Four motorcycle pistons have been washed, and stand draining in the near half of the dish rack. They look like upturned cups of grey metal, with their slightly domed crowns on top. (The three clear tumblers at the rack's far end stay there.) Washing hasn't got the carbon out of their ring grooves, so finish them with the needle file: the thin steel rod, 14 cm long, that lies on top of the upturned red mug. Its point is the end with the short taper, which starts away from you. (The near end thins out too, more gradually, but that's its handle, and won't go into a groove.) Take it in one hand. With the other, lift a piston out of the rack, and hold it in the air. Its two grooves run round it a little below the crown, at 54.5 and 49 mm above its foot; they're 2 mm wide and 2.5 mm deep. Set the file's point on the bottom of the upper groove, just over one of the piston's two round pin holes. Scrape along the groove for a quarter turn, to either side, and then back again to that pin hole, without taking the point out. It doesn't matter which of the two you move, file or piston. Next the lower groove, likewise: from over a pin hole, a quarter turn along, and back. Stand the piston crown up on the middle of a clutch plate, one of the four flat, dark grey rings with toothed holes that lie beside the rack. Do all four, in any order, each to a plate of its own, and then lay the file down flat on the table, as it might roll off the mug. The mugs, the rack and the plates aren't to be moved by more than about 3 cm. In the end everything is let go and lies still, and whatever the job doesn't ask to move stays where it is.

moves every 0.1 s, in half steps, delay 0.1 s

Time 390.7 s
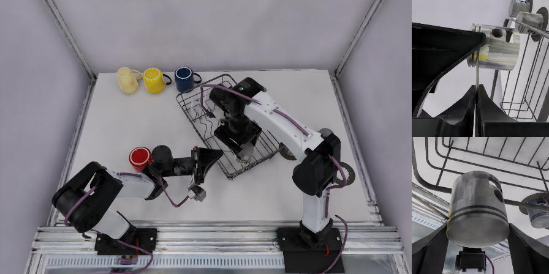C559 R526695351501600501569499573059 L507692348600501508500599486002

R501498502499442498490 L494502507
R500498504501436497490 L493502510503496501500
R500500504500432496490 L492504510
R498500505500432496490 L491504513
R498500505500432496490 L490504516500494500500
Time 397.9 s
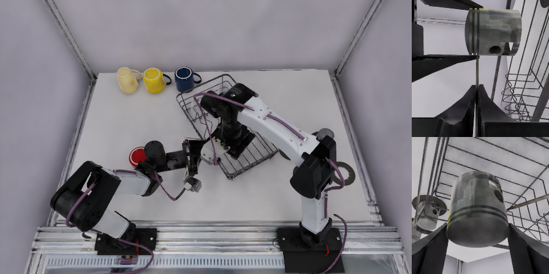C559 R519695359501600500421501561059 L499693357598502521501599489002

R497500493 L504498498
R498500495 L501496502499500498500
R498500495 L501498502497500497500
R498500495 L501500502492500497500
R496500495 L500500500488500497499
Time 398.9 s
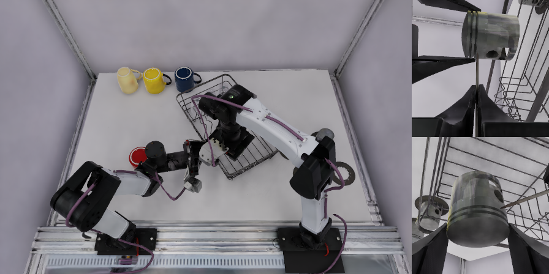C559 R518695359502600501422501562059 L500694357598502520502598482002

R496502495 L502500499489500496499
R497502497 L501496502502500499499
R497500497 L501492502513500501499
R497500497 L501492502513500501499
R497500497 L501492502512500501499
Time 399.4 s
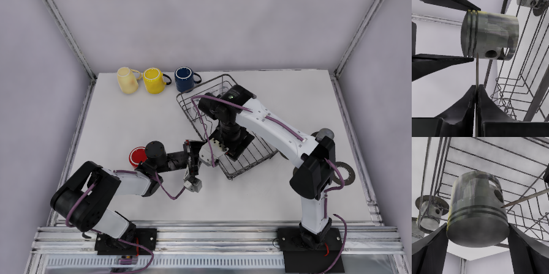C559 R518695358502600501422501562059 L500694357598502520502598480002

L501494502506500499500
L501494502
L501494502
L501494502
L501494502
L501494502
L501494502
L501496502
L501496502
L501496502
L501496502
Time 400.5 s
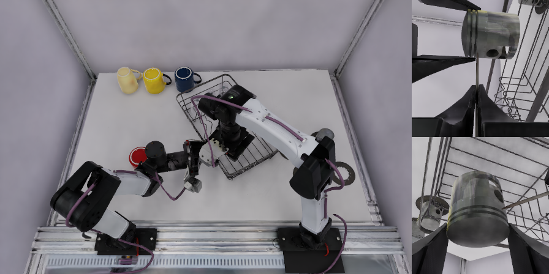C559 R518695358503600501422502562059 L500694357598502520501599483002

hold
hold
hold
R506500508
R506500508
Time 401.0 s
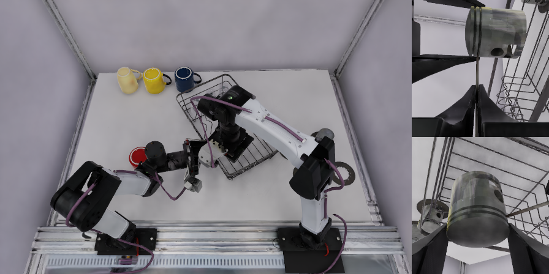C559 R518695357501600499421502562059 L500693357598501521502599484001

R506500508
R506500508
R505500506
R505500506
R502500505
R502500505
R502498505
R502498504
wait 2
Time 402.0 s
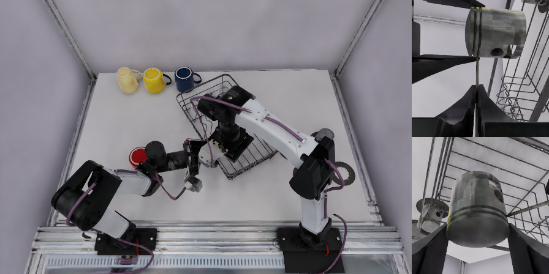C559 R518695357502600499421502562059 L500693357598501521502599484002

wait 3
R502500499500504500490 L501500497
R504500498500508500490
R506500495500522500490 L504500494
R509500491501536502490 L505500491498504501500
R512500488501550502490 L508500488
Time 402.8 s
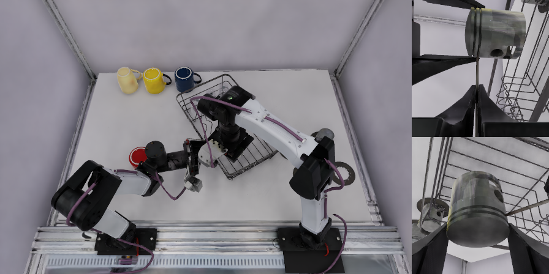C559 R518695357502600500423501564059 L500693357598501520502599484001

R513498485501560502490 L511500486500506500500
R513494481499564503490 L512496483
R513494481499566503490 L512496483502506499500
R512494479499568503490 L512496483
R511494480499568503490 L510496484502506499500
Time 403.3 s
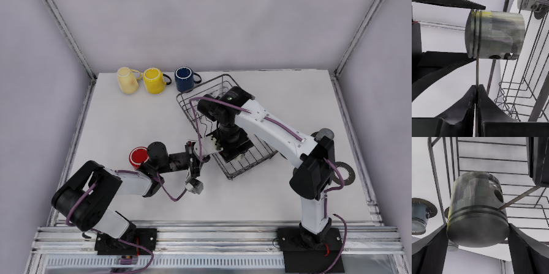C559 R520696355502600500447501584059 L502694355598502518501599483001

R511494480499570503490 L510496484
R510494482499570503490 L510496484502506499500
R510494482499570503490 L510496484
R508494483499570503490 L510496484500506500500
R508494483499570503490 L509496487
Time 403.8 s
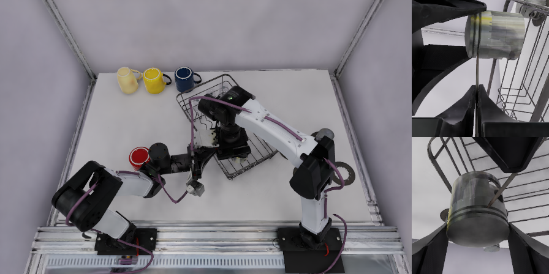C559 R522696353503600500481501598059 L504693353599502515501599483002

R506494484499570503490 L509496487
R505494487500570504490 L508498488500504500499
R503494488500568504490 L508498488
R501494488500568504490 L506498489
R501494488500566504490 L506498489500504500500
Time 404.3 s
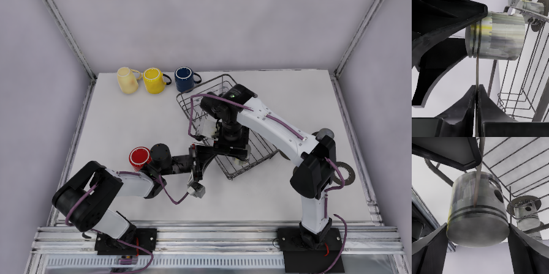C559 R524696350503600500518500598059 L505693351599502513500599483002

R500494489500566504490 L504498489
R500494491500566504490 L505498491
R500494491500566504490 L505498491
R499494494500564504490 L505498491
R499494494499558503490 L503498492
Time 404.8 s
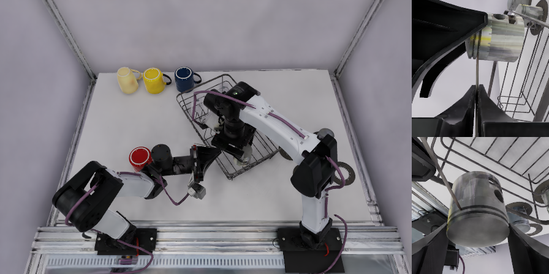C559 R524696349503600500550499586059 L506693350599502511500599483002

R498494495499550503490 L502498495
R498494496499534503490 L500498496
R499494498499520503490 L500498496
R499494498499512503490
R499494498499508503490
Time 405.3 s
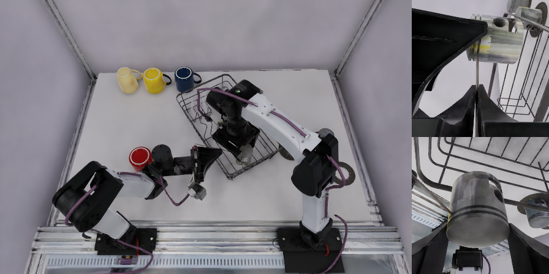C559 R525696349503600500567498575059 L507693349599502510500599483002

R499494498499508503490
R498494496499508503490
R498494496499508503490
R498494496499506503490
R498494496
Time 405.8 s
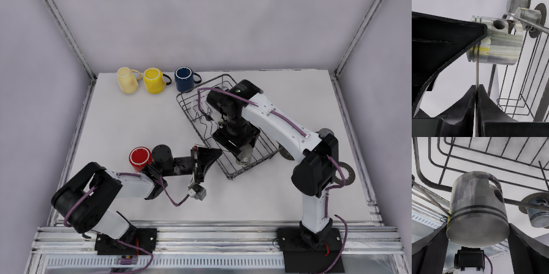C559 R525696349503600500568498573059 L507693349599502510500599483002

R499494498
R498494496
R499494498
R499494498
R497494499
R497494499
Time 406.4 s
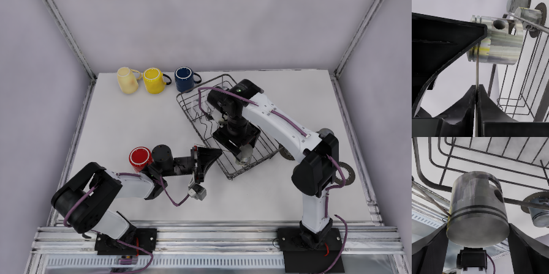C559 R525696349502600500570499572059 L507693349599502511500599483001

R497496499
hold
L499504498
L500504500
L500504500
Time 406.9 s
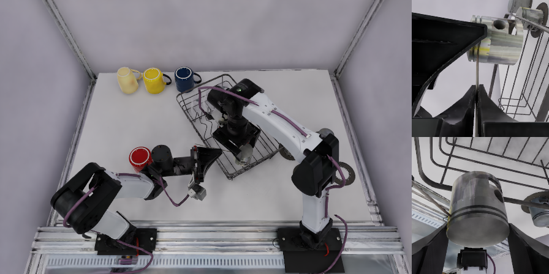C559 R525696349502600500570499572059 L507693349599502511500599484001

hold
hold
L500504500
hold
L500504500
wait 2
R501498502500490500490 L499504503
R501500502500482500490 L499504503
R502500504500470500490 L497504503
R502500504500462500490 L497504503
R502500504501452497490 L498504505
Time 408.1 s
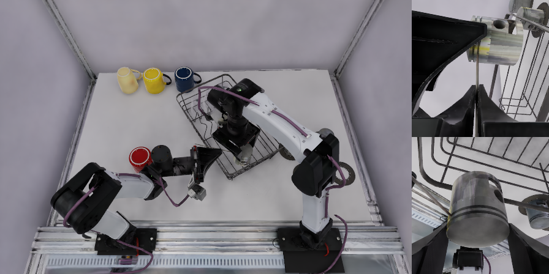C559 R525695349501600499565500576059 L506692349599501511501599484001

R500500504501444497490 L498504505
R498500505501438497490 L496504506498500501500
R498500505501436497490 L495504509
R494500507502436499490 L493504510500498500500
R494500507502436499490 L492504512
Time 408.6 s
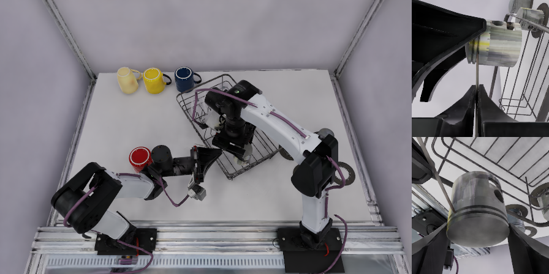C559 R524695350501600499540500592059 L507692349599501510501599484002

R493502508502436499490 L491504513
R492502506501436497490 L490504516498494501499
R492502506501434497490 L488504517498494501500
R491502509499434498490 L488504517498494501500
R491502509499434498490 L487504519498494501499
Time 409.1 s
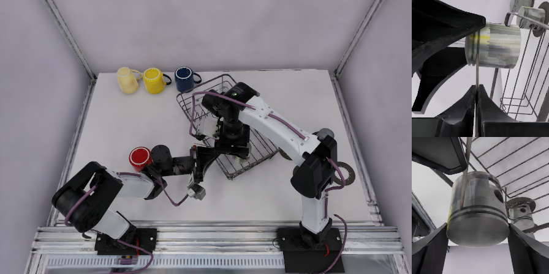C559 R524695352501600500506500600059 L506692350599501511501599485002

R488502508499434498490 L485504520498492501500
R487502510499434498490 L485504520498492501500
R487502510499434498490 L485506520498492501500
R485502511499434498490 L483504521498492501500
R485502511501432497490 L484506523496492502500
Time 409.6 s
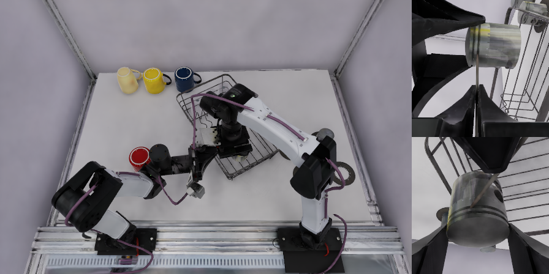C559 R522695354501600500471500596059 L505692351599500513502599485002

R483504512501432497490 L482506523496492502500
R483504512501432497490 L482506523496492502500
R483504512499432498490 L482506523496492502500
R483504512499434498490 L484506523496492502500
R485504511499440498490 L485506520496492502500
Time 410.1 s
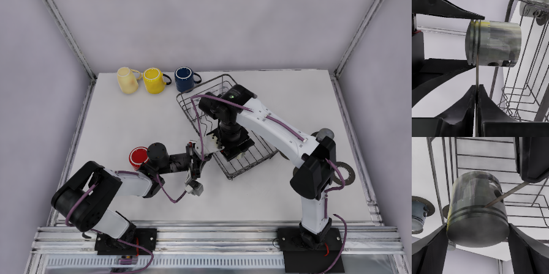C559 R520695357501600501439500579059 L503692354599500515502599485002

R486504508499446498490 L485506520496492502500
R489504505500464500490 L485506520496492502500
R493504503500478500490 L487504519496492502499
R494504501500488500490 L490504516496494502500
R497504499499492498490 L491504513496494502499
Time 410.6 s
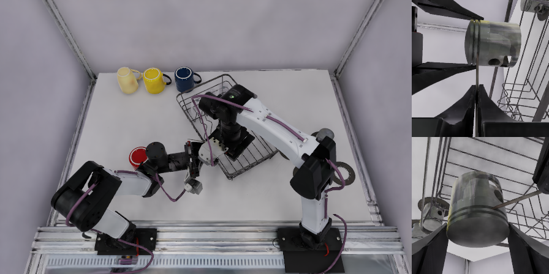C559 R518695358501600501423501564059 L501692355599500517502599485002

R497504499497494499490 L491504513496494502499
R497504499 L491504513496494502500
R497504499 L491504513496494502500
R497504499 L492504512
R497504499 L495504509
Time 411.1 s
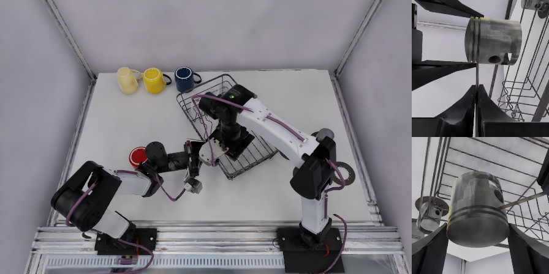C559 R518695358501600500422501562059 L501692356598501518502599485002

R498504501 L499504503
hold
hold
hold
hold
hold
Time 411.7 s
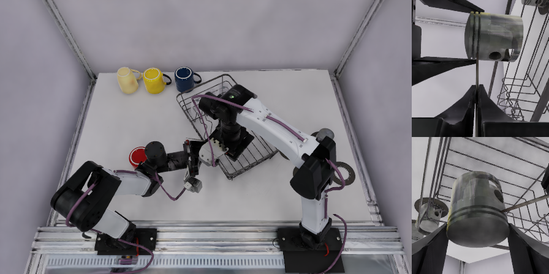C559 R518695358501600500421500562059 L500693356598501520502599485002

hold
hold
hold
hold
hold
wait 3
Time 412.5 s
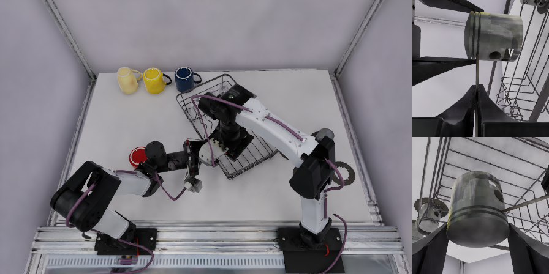C559 R518695358501600500421501562059 L500693357598501520502599484001

hold
R503500507502490499490 L499498503
R507500516502478499490 L496498506500500500500
R512500521502476499490 L490498511502496499500
R518500525500480500490 L485498516
R524500529500486500490 L484498518502494499500
R529500531500488500490 L483498516502494499500
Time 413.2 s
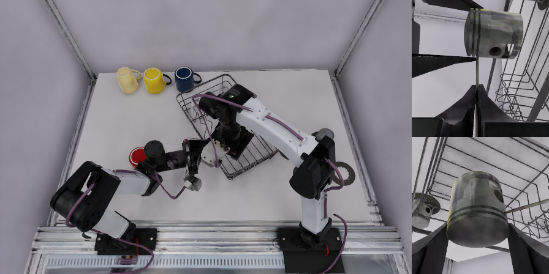C559 R518695360501600500416501554059 L499693358597502522502598483001

R555500524500504500490 L487494515504494498500
R577500516498516501490 L487490515505494498500
R591500507498526501490 L485488516507494497500
R604496493498530501490 L485486516507494497500
R603490480499532503490 L485486516507494497500
